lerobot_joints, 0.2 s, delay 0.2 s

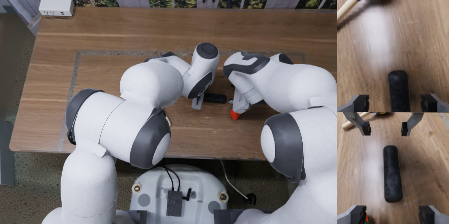R joints 14 20 -10 -134 54 148 -77, 508 -203 87, 7 37 -93, 98 -20 -1, 60. L joints -18 34 -13 -112 11 144 -71, 522 -69 79, -2 -1 -100, 98 -21 -1, 59. Camera 65 57 1065, 35 0 -94, -1 -100 0
{"right_j1.pos": 13.7, "right_j2.pos": 20.0, "right_j3.pos": -10.3, "right_j4.pos": -133.8, "right_j5.pos": 53.8, "right_j6.pos": 148.2, "right_j7.pos": -76.9, "right_grip.pos": 77, "left_j1.pos": -18.1, "left_j2.pos": 33.8, "left_j3.pos": -13.2, "left_j4.pos": -112.5, "left_j5.pos": 11.0, "left_j6.pos": 144.5, "left_j7.pos": -71.3, "left_grip.pos": 75}

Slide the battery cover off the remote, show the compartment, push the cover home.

{"right_j1.pos": 12.6, "right_j2.pos": 21.2, "right_j3.pos": -9.4, "right_j4.pos": -132.9, "right_j5.pos": 54.8, "right_j6.pos": 147.5, "right_j7.pos": -78.2, "right_grip.pos": 77, "left_j1.pos": -19.0, "left_j2.pos": 34.9, "left_j3.pos": -12.4, "left_j4.pos": -111.7, "left_j5.pos": 11.8, "left_j6.pos": 145.0, "left_j7.pos": -72.5, "left_grip.pos": 77}
